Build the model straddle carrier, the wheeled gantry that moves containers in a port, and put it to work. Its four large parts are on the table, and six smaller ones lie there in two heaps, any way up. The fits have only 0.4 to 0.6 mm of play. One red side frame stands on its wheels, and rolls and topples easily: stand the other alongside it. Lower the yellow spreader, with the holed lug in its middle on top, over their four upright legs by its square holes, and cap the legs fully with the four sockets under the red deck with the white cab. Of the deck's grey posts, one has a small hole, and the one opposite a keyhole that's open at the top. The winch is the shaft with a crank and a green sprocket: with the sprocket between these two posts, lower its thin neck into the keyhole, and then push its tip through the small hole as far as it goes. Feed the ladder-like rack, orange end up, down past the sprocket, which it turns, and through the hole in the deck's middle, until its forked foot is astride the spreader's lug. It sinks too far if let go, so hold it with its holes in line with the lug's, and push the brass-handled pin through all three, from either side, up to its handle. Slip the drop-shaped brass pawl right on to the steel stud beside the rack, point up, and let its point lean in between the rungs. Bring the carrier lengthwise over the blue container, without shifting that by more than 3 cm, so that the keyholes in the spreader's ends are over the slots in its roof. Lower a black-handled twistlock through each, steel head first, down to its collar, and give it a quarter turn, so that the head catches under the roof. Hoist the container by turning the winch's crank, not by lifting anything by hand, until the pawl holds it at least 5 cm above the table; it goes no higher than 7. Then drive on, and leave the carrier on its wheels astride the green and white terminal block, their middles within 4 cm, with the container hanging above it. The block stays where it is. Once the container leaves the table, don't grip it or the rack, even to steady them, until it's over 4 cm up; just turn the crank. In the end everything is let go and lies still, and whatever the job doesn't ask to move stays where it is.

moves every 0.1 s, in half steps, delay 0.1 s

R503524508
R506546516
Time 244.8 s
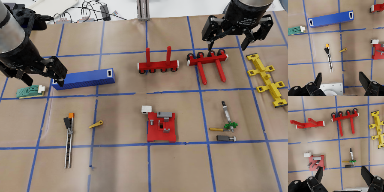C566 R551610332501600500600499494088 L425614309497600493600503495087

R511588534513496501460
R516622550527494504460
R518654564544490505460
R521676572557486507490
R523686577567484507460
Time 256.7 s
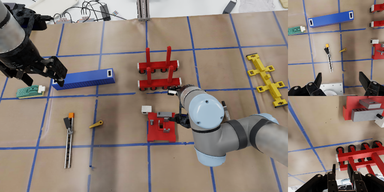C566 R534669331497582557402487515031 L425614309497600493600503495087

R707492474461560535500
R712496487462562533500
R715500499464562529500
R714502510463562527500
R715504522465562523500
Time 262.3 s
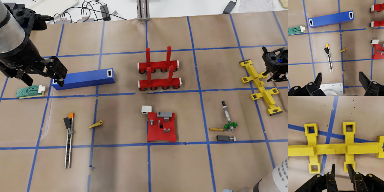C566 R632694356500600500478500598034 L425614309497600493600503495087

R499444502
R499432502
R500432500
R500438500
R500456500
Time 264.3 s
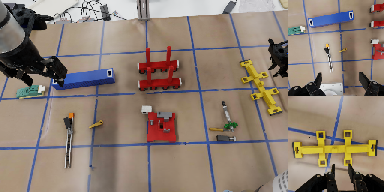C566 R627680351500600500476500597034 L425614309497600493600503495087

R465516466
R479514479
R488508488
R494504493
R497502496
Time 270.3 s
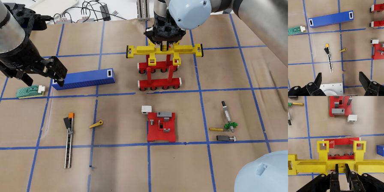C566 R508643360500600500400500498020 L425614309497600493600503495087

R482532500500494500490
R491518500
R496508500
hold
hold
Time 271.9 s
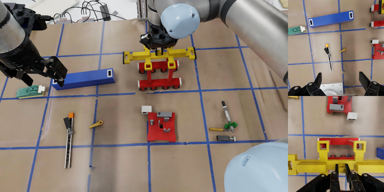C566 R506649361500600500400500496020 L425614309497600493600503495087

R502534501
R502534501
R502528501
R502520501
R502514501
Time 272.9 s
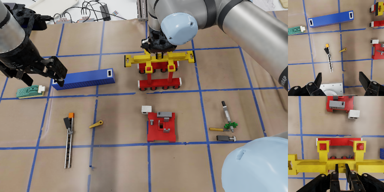C566 R506655361500600500400500496020 L425614309497600493600503495087

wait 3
R498514499
R500532500
R500554500
R500572500
R500582500
R500588500
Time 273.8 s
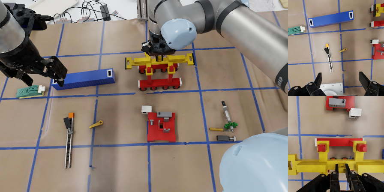C566 R507661361500600500400500496020 L425614309497600493600503495087

R500590500503500499490
R500590500
R500582500
R501574498
R501560498
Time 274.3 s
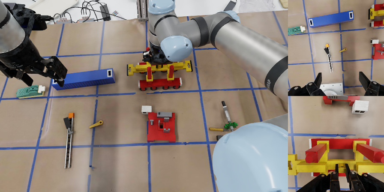C566 R507674361500600501400500496020 L425614309497600493600503495087

R500550500
R500534500
R500522500
R500512500
R498506499
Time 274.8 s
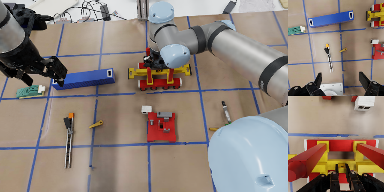C566 R507680361500600501400500496020 L425614309497600493600503495087

hold
hold
hold
hold
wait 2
R500498500500500500514
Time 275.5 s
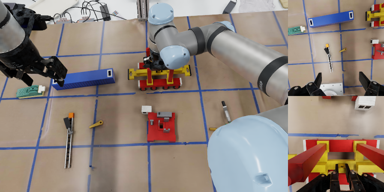C566 R507681361500600501400501496020 L425614309497600493600503495087

R500498500500500500512
R502498501500500500512
R502498501500500500512
R502484501500500500511
R502470501
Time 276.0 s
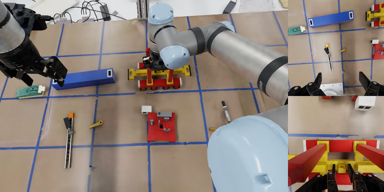C566 R507681361501600501400501496032 L425614309497600493600503495087

R499446502
R499428502
R499398502
R500372500
R500364500
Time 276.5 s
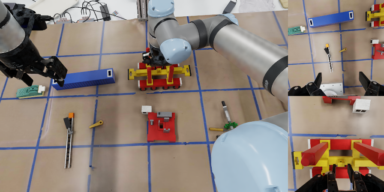C566 R507671361501600501400501496031 L425614309497600493600503495087

R500362500
R500384500
R500406500
R500438500
R500462500
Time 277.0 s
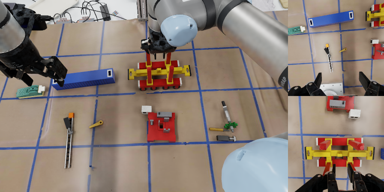C566 R507653361501600501400501496031 L425614309497600493600503495087

R500480500
R500490500
R500494500
hold
hold
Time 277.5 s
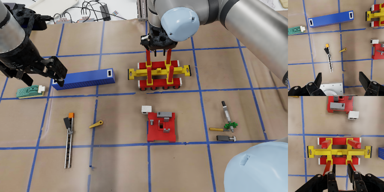C566 R507650361501600501400501496031 L425614309497600493600503495087

hold
R500504500
R500504500
hold
R500504500
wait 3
R501492489499512502500
R502482481499524502500
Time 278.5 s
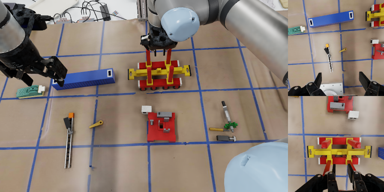C566 R507650361500600501400500496031 L425614309497600493600503495087

R503480451499550502538
R507476424500572500538
R510488390500592500538
R512500362500608500538
R515516341500616500530
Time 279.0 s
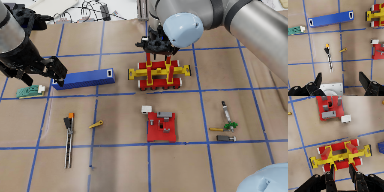C566 R507649351500600500404500529053 L425614309497600493600503495087

R516530326500622500516
R517544318500624500500
R517554314500626500500
R518566316500626500500
R517576318500626500500
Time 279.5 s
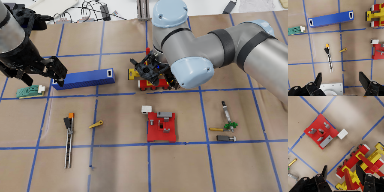C566 R510655324500600500441501580069 L425614309497600493600503495087

R516586335502620501500
R515592350502614501500
R512588386502590501500
R510580418500568500500
R506558450500542500500
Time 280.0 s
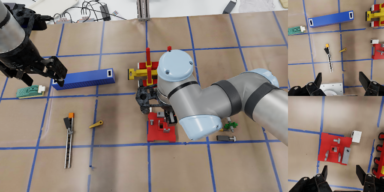C566 R512668302500600500494500600069 L425614309497600493600503495087

R504536473500524500500
R501520487500512500500
R501510494
R499504497
hold
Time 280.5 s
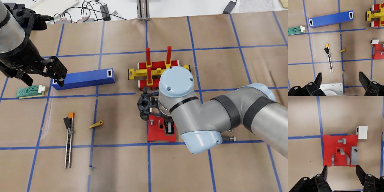C566 R512672299500600500504500600069 L425614309497600493600503495087

hold
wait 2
R501516503
R501534503
R501550503
R502560501
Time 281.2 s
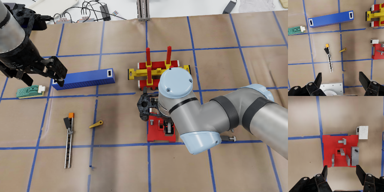C566 R512675299500600500504500600069 L425614309497600493600503495087

R502558501
R502556501
R502550501
R500546500
R500534500
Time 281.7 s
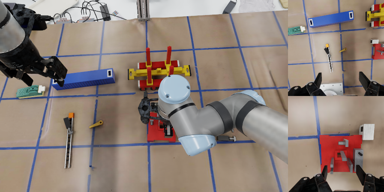C566 R512683299500600500504500600069 L425614309497600493600503495087

R500522500
R500514500
R500506500
R500504500500500500460
R503502499500500500460
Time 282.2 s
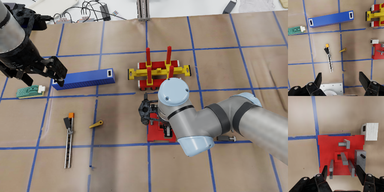C566 R512686299500600500504500600069 L425614309497600493600503495087

R503502499500500500460
hold
R500500500500500500460
R500500500500500500460
R500500500500500500460
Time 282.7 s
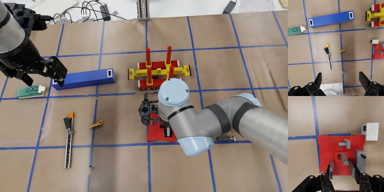C566 R512686299500600500504500600054 L425614309497600493600503495087

R500500500500500500460
R500488500
R500474500
R501444503
R499414506
R499374515
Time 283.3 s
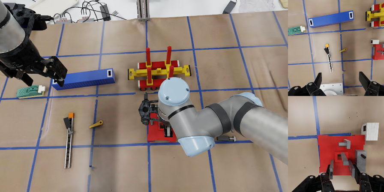C566 R512683299500600499504501600054 L425614309497600493600503495087

R500344524
R500322542502498501490
R500310557
R498312583502496501490
R499316601
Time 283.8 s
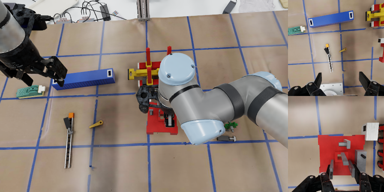C566 R512659305500600500503500600054 L425614309497600493600503495087

R499334628500494500490
R499350648
R500380668500494500490
R500402683500494500490
R499434694500494500490
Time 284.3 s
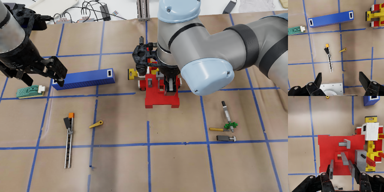C566 R512637326500600500501500600054 L425614309497600493600503495087

R500460701500492500490
R500494688500492500490
R500520673500494500490
R500538631
R500548595
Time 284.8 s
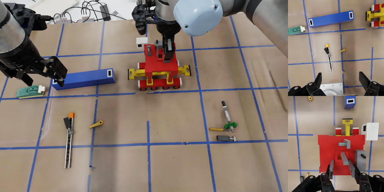C566 R512634354500600500497500600054 L425614309497600493600503495087

R500538557
R499526535
R500512518
R499504511
R499500506
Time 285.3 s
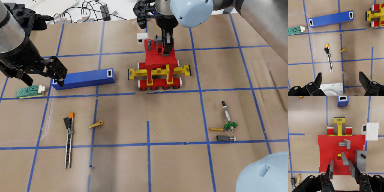C566 R512639360501600499497501600054 L425614309497600493600503495087

R498498504
hold
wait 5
R501510498500498500490
R501522498
R501530498
